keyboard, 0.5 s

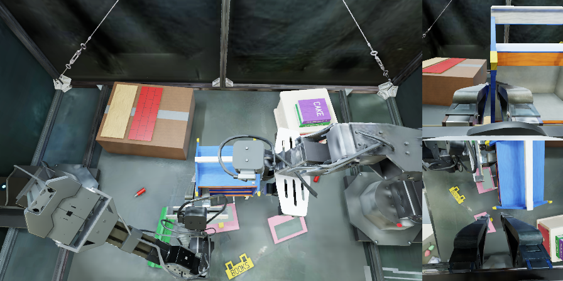R 104 517 141, -32 95 1, 8 1 100, 16. L -42 667 199, 1 -1 100, 100 -1 -1, 5. Camera 792, -1 91 42, 100 1 0

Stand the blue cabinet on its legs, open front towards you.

R> x1 L> d1 r1 z19
